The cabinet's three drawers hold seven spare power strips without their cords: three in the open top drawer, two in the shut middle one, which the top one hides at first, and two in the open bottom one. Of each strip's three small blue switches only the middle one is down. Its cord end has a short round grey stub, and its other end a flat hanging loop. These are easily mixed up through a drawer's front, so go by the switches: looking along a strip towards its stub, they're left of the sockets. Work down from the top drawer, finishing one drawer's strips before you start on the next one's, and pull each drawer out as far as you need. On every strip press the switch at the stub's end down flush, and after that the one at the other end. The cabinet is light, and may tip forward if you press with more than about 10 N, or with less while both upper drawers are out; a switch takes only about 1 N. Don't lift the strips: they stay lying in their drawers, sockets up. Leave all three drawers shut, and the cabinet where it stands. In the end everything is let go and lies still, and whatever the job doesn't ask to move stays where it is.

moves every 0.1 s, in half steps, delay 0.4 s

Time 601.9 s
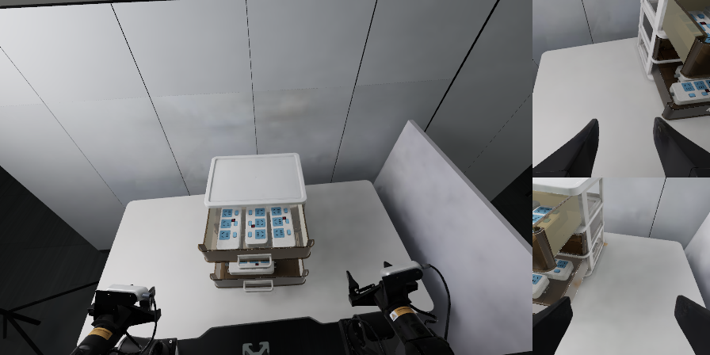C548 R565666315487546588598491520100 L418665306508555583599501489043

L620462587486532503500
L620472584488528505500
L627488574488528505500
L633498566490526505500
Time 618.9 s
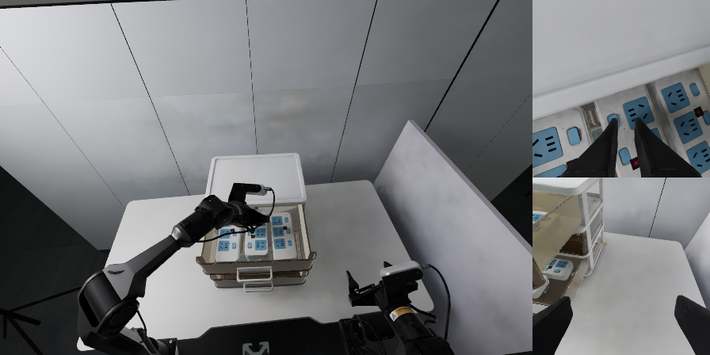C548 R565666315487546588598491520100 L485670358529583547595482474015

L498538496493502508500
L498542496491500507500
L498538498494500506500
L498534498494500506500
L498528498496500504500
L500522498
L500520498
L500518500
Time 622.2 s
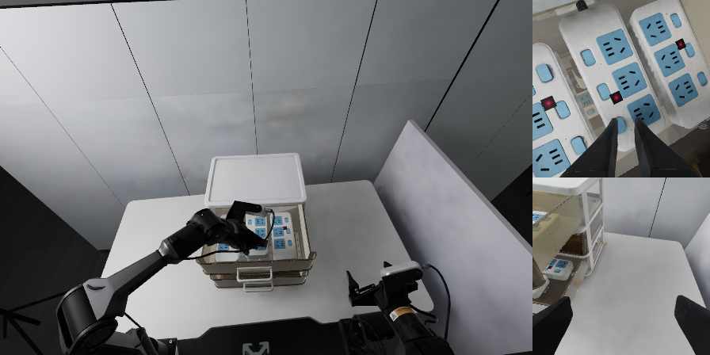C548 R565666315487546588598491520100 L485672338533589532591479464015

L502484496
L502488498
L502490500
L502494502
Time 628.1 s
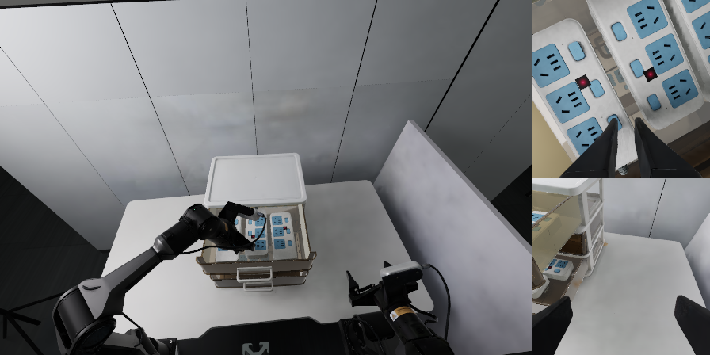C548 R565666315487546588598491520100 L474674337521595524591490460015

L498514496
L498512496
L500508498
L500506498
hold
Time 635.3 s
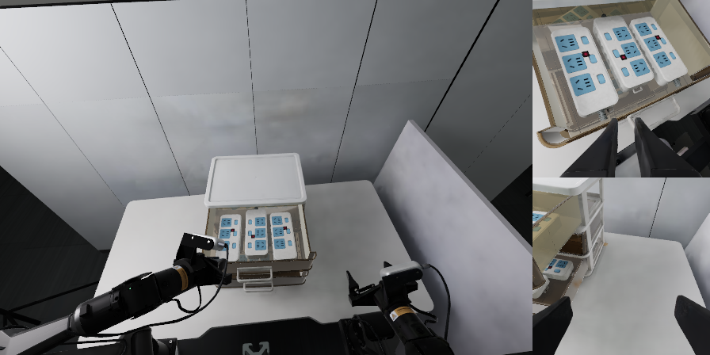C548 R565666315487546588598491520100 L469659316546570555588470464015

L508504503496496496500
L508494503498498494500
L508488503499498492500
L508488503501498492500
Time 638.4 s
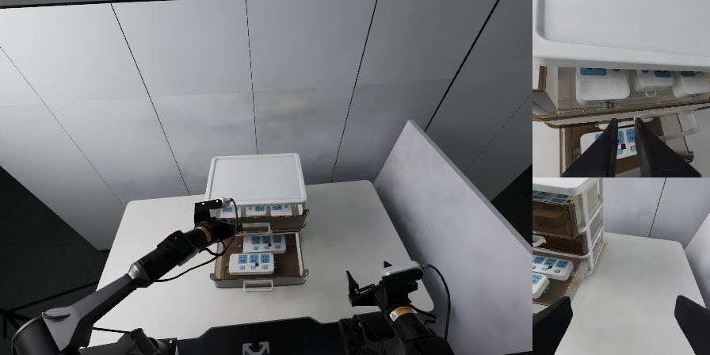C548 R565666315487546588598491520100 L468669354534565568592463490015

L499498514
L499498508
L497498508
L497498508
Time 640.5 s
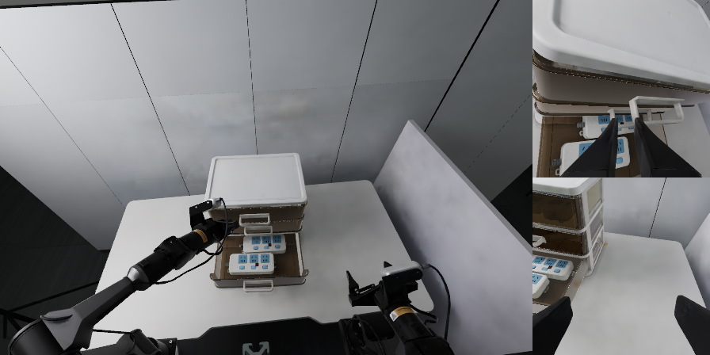C548 R565666315487546588598491520100 L469672354543555571582442495020

L529574492472464428500
L528568502477466438500
L527560510482468446500
L527544520489474459500
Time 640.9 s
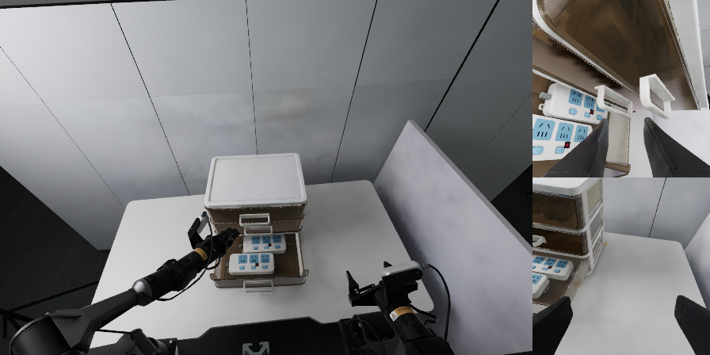C548 R565666315487546588598491520100 L473680350553541574548413514033

L526534522494480467500
L521520514497488482500
L516506501499496490500
L511504491
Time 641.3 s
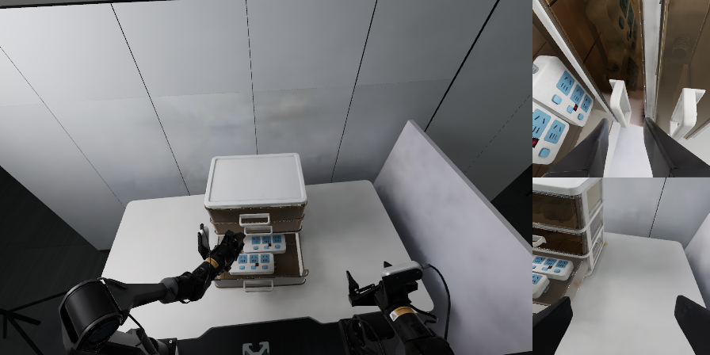C548 R565666315487546588598491520100 L478689354550531581512405530033

L509504487
L509506487
L507506487
L505506488
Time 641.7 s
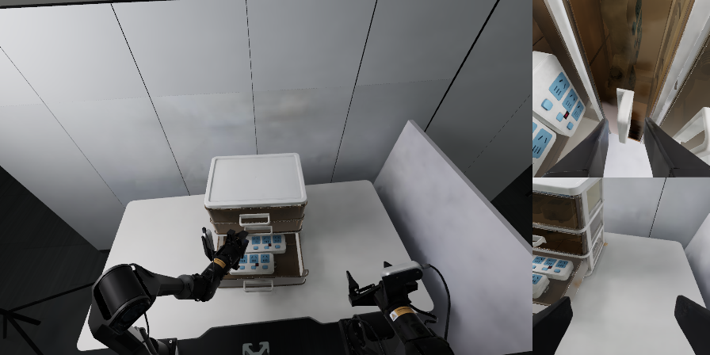C548 R565666315487546588598491520100 L479692358546526585499405530033

L503506492
L500506494
L498504496
L498504496
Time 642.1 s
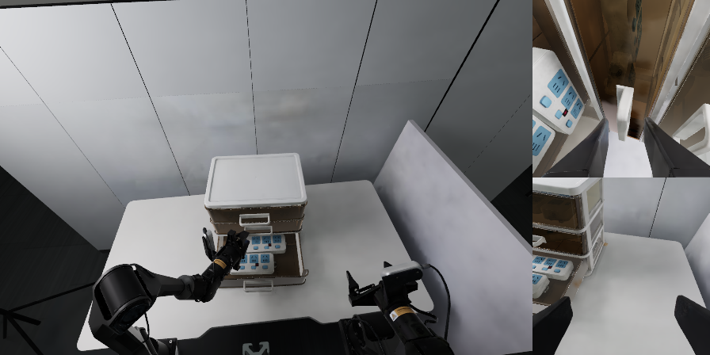C548 R565666315487546588598491520100 L480692357547526585499405530033

L498502498
hold
hold
hold
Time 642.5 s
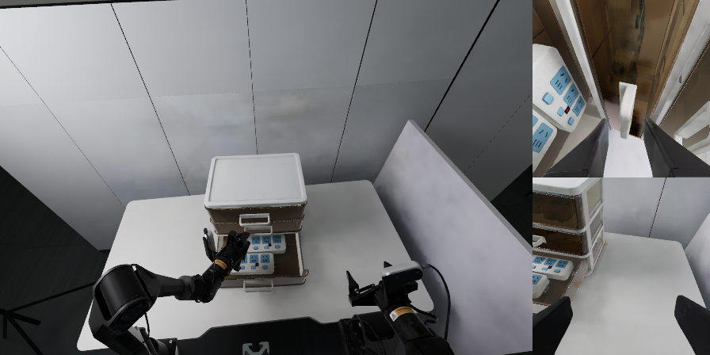C548 R565666315487546588598491520100 L481692357547527584499405531033

L505504508
L513506517
L518510523498500500500
L522508528
L516506521500500500476
L509502515500500502476
L505502510500500502488
L504506506
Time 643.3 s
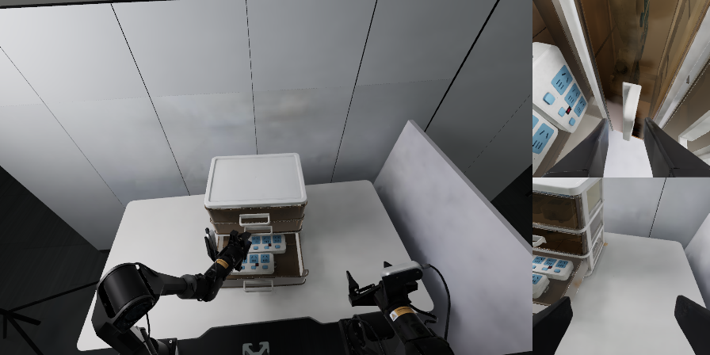C548 R565666315487546588598491520100 L482694358547528584499405532033

L504506506
L504506506
L504506494492500499500
L504506480486500499500
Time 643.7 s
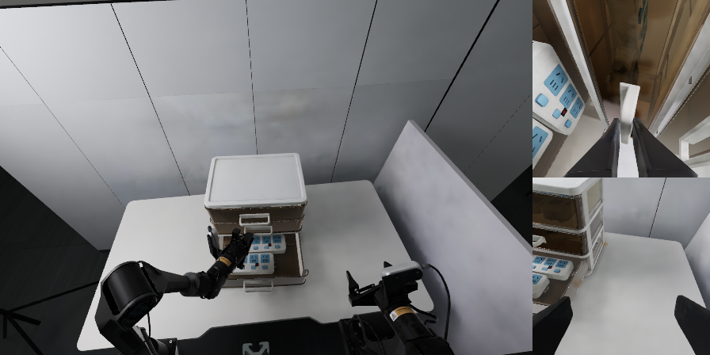C548 R565666315487546588598491520100 L484693359547527584499405532012

L504506454474500500500
L503508430464500497500
L505508406462498497500
L504508394464500495500
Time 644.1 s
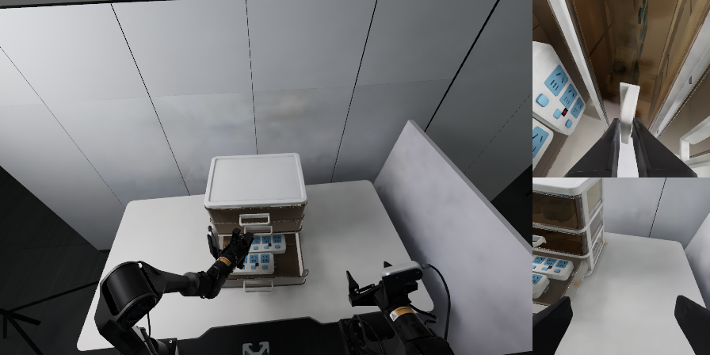C548 R565666315487546588598491520100 L484693359547529583500405532012

L505506386476500496500
L503506384486498497500
L503506386492498497500
L503506390494498498500
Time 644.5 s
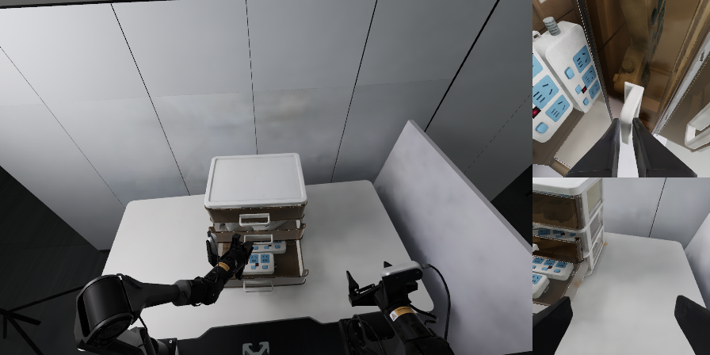C548 R565666315487546588598491520100 L484694348547542578500412547011

L501504410494498498500
L502504426
L500504442
L500504450
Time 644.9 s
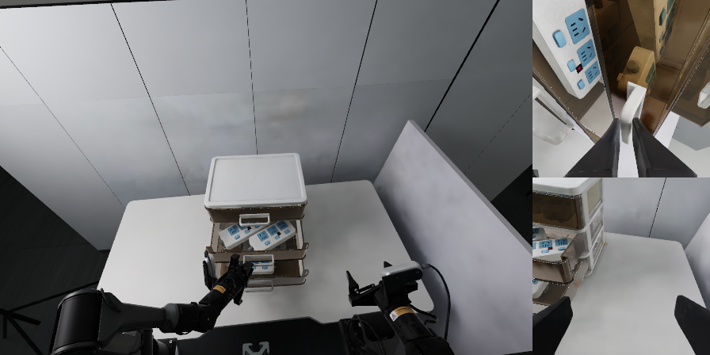C548 R565666315487546588598491520100 L485694330547546575500415553011

L500504468
L499504484
L498502494
L498502496
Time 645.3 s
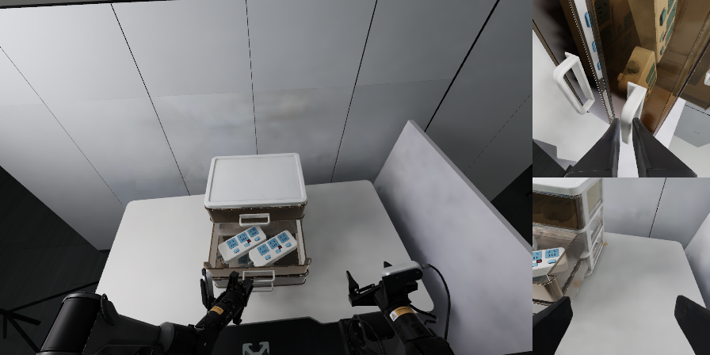C548 R565666315487546588598491520100 L485694318547547575500415553011

L500502496
L500502496
L500502498
hold
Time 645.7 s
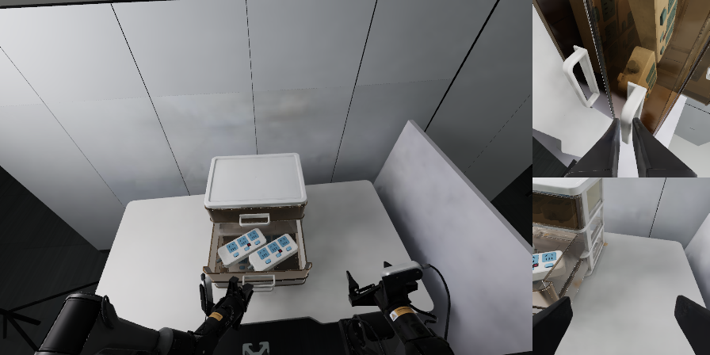C548 R565666315487546588598491520100 L485694315547547575500415553011

hold
L500502500498498498523
L500502500498498498523
L500500500502500500512
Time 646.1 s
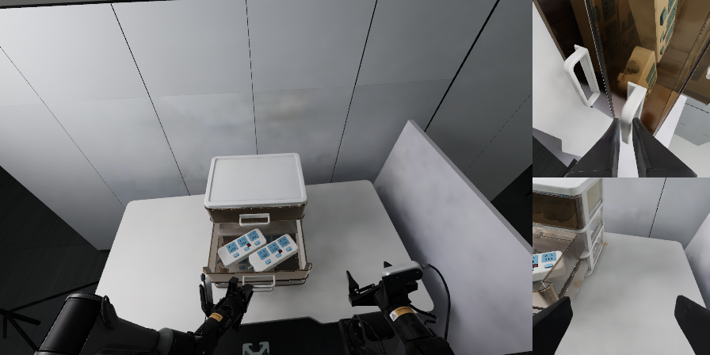C548 R565666315487546588598491520100 L485694315547547575500415553011

L502498502506504504500
L500498502506504504500
L500498502506502504500
L492480493506502498500
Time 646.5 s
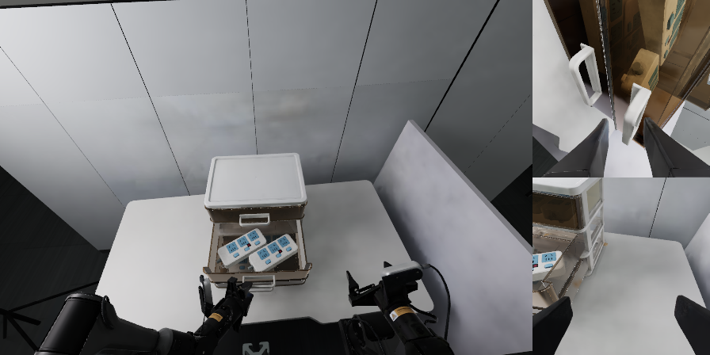C548 R565666315487546588598491520100 L485694315547548574495417556033

L483462483505502492500
L466436497498506476482
L448420518493512461482
L455438537494518471492
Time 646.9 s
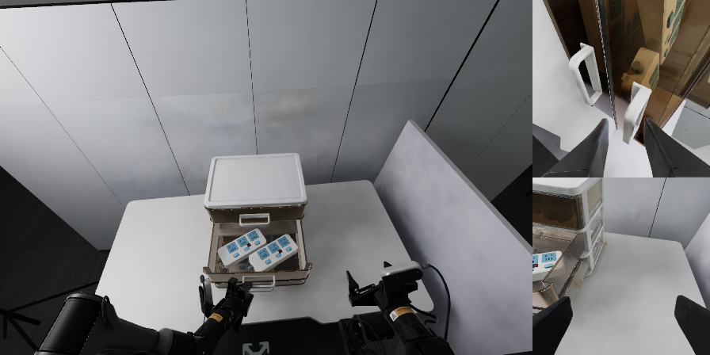C548 R565666315487546588598491520100 L485694314547548574497417555033

L473460544499524486500
L489482541503530508500
L495494538502532522500
L499500534501534538500
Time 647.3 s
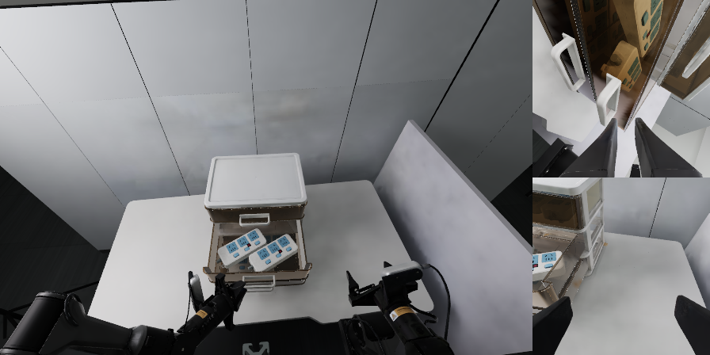C548 R565666315487546588598491520100 L480683315557541572487419557016

L503496536500536546500
L501500536499538560500
L499508536499540570500
L491516539498534580500
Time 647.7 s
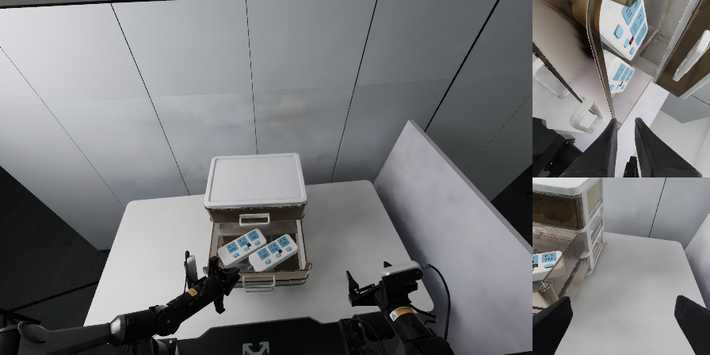C548 R565666315487546588598491520100 L477681322565544563499419558016

L482518545501530584500
L479520544504524583500
L479522544504522581500
L481526543504518579500
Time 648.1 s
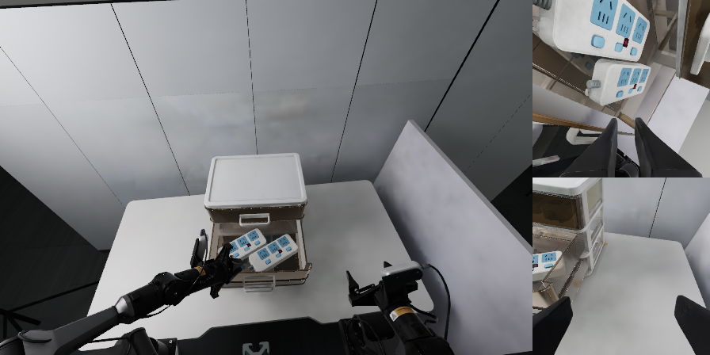C548 R565666315487546588598491520100 L479682327560564548537424554016

L481530543504514575500
L481532537503506560500
L481530533500500546500
L486516521500496526500
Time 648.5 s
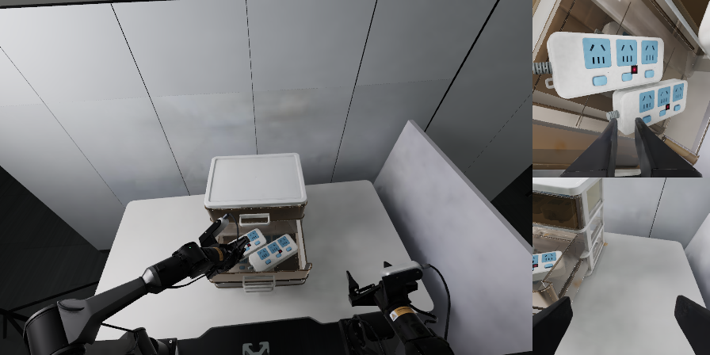C548 R565666315487546588598491520100 L477687335532586541576451543016

L493504510501496510500
L498494504
L500492502
L500494502
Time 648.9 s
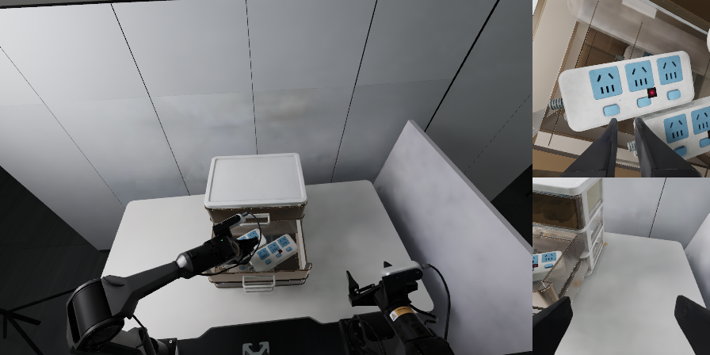C548 R565666315487546588598491520100 L474694340504591540590479538016

L500494502
L500494502
L500494502
hold
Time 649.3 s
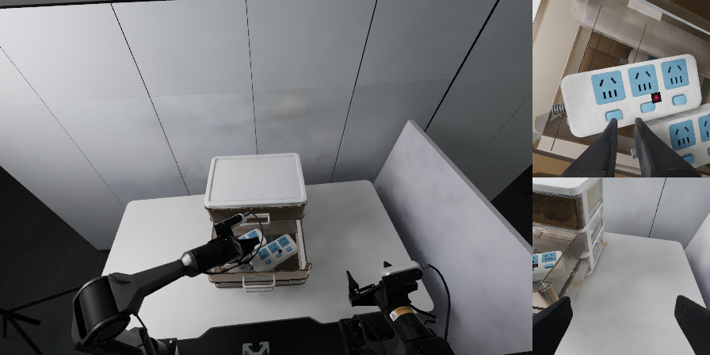C548 R565666315487546588598491520100 L473694341501592540591482538016

hold
hold
hold
L498510502498500504500
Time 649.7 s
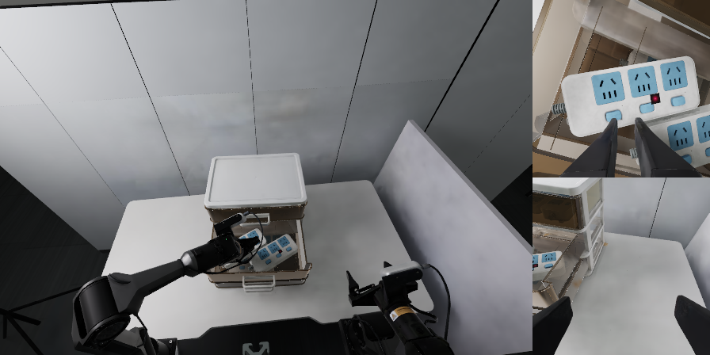C548 R565666315487546588598491520100 L473694341501591541590482539016

L498522506496498506500
L498528504493498508500
L496528504493498508500
L496522502496500506500
L498516502
L498512502
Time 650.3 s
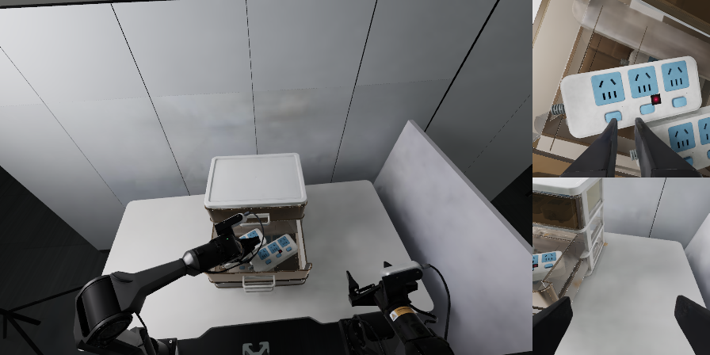C548 R565666315487546588598491520100 L473695341499592540590483539016

L496510502
L496510502
L496510502
L496510502
